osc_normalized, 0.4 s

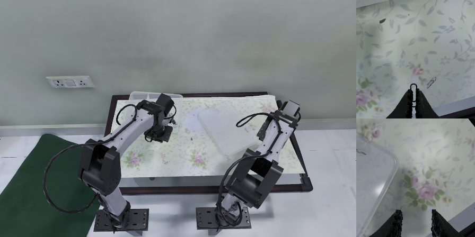R 269 -407 136, 25 -20 -95, -61 -79 1, 30. L 296 41 121, 11 -6 -99, -35 -94 2, 6. Camera -153 -37 938, 56 0 -83, -2 -100 -2

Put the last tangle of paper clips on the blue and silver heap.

[0.000, 0.000, 0.000, 0.000, 0.000, 0.000, 0.35, 0.340, 0.080, 0.070, -0.019, -0.066, 0.112, 0.95]
